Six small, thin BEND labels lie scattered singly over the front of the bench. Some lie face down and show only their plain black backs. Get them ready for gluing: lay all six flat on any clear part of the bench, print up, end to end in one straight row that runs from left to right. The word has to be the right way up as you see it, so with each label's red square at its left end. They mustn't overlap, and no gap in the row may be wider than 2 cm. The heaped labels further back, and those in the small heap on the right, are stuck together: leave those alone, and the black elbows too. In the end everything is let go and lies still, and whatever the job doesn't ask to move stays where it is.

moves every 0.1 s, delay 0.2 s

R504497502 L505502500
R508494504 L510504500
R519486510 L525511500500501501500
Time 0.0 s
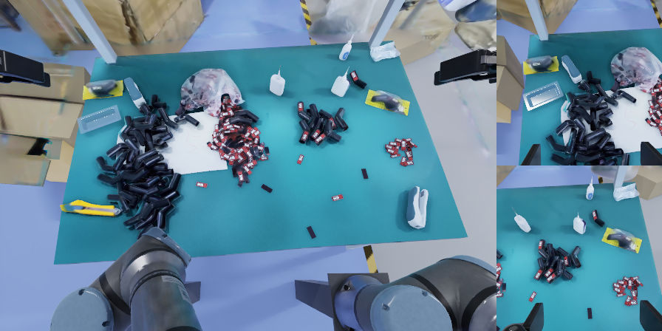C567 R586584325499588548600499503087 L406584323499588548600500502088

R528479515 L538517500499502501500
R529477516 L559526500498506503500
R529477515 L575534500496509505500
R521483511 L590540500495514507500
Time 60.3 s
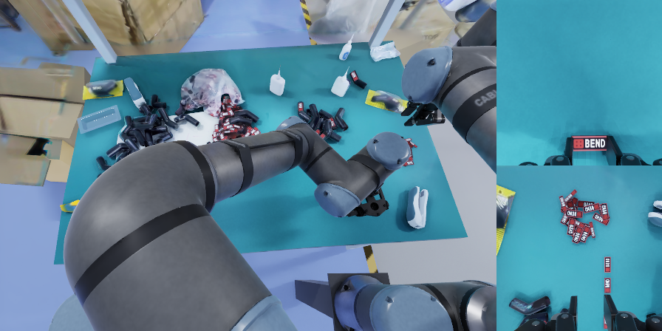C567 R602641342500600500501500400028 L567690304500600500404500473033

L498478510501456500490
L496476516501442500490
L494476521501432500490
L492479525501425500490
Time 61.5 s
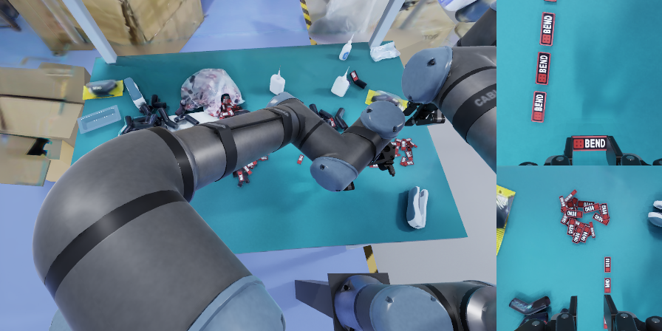C567 R602641342500600500501500400028 L561680318500600500529500404033

L488501531500418500490
L489505528500422500490
L491508525500426500490
L493512519500439500490
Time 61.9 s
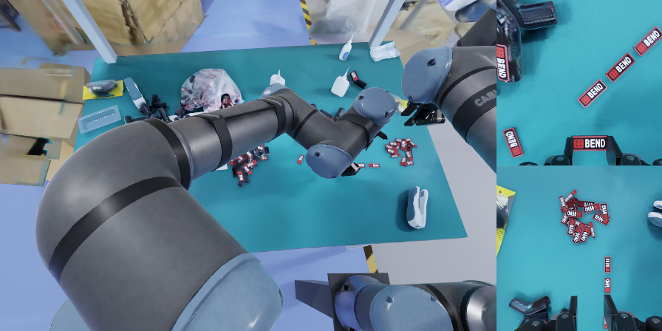C567 R602641342500600500501500400028 L558680325500600500583500445033

L496515514501451500490
L498516509501467500490
L499517506501480500490
L499516504501489500490
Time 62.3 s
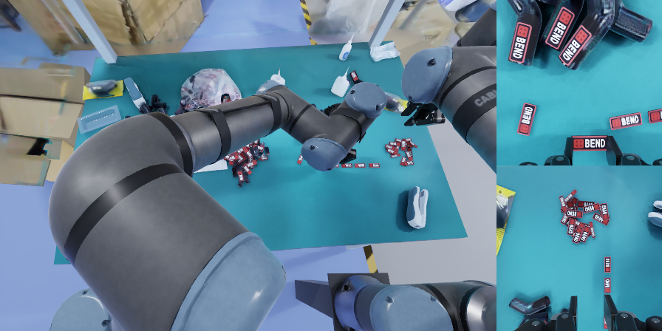C567 R602641342500600500501500400028 L556684329500600499600500491033

L499515502500494500490
L499511502
L500508501
L500504501
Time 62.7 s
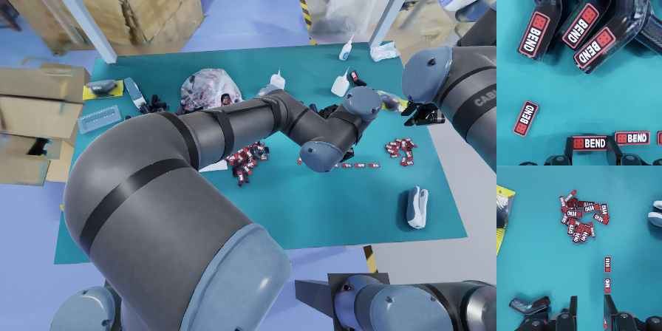C567 R602641342500600500501500400028 L556687329500600500600500500033

L500502501
hold
hold
hold
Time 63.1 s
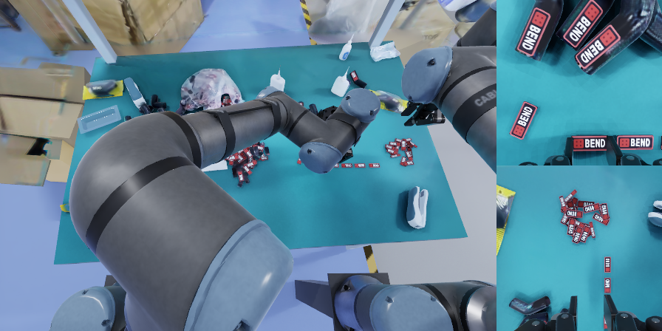C567 R602641342500600500501500400028 L556689330500600500600500501033

L500500499
L501500498
L501500498
L501500498
L501499498500501500519
L500499499500501500519
L500499499500500500519
L500498499500500500519
L499493500500495500514
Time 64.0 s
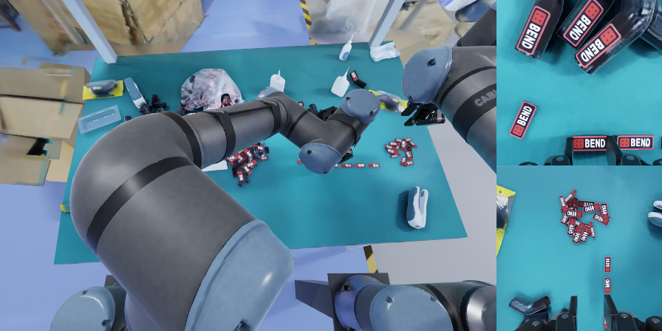C567 R602641342500600500501500400028 L556689329500600500600500501035

L499488500500490500500
L493482503500477500506
L488477506501466500506
L478476511501452500513
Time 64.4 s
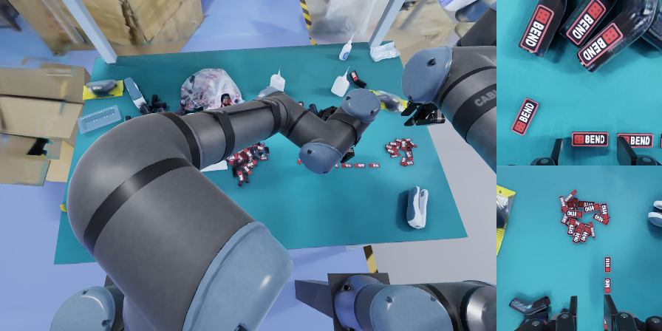C567 R602641342500600500501500400028 L556688329499600499600501505052

L468478515501442500513
L462487516500435500514
L459495517500431500513
L464505515500437499507
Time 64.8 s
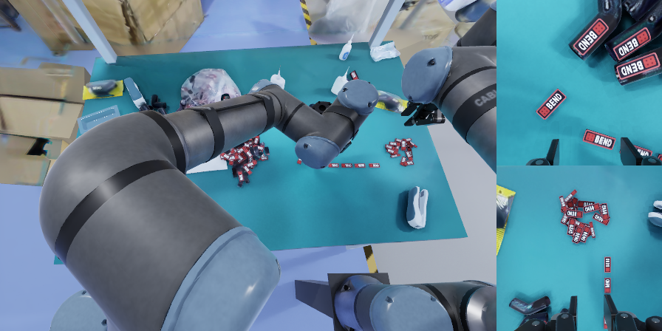C567 R602641342500600500501500400028 L551682331500600500589500545064

L470512513500444499506
L480517509500458499500
L487520506500470500500
L493519504500481500500
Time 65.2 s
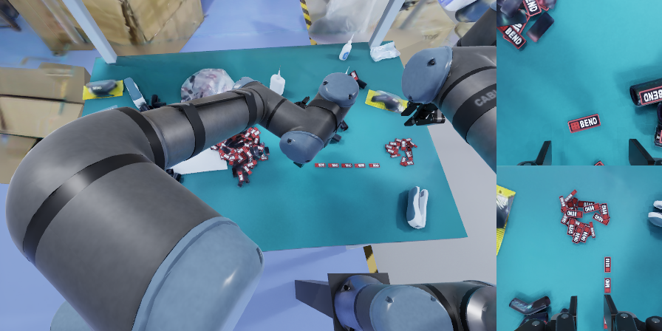C567 R602641342500600500501500400028 L542683335500600500556500583071

L496520502500489500500
L497517502500494500500
L498514502
L499510501
